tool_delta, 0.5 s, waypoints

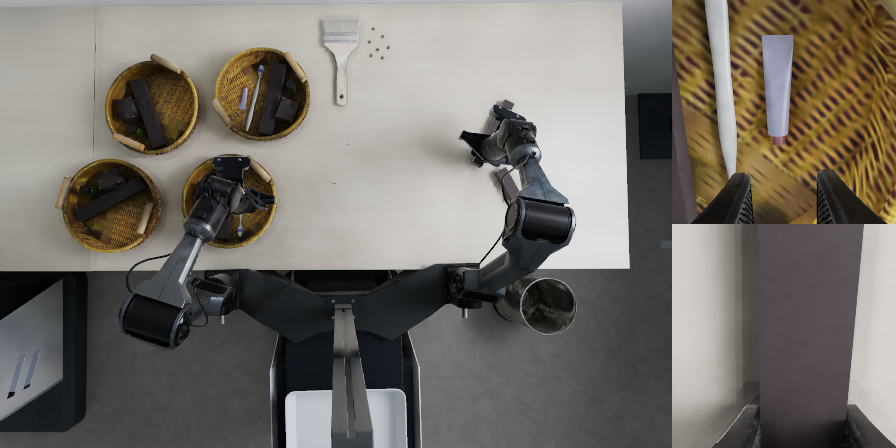R 366 1126 224, 0 100 0, 89 0 -46, 27. L -228 1042 96, 0 100 2, 100 0 -1, 24. Camera 1146, -1 100 4, 100 1 0

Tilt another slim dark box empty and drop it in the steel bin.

R502491445499502484497 L518527474493506521499
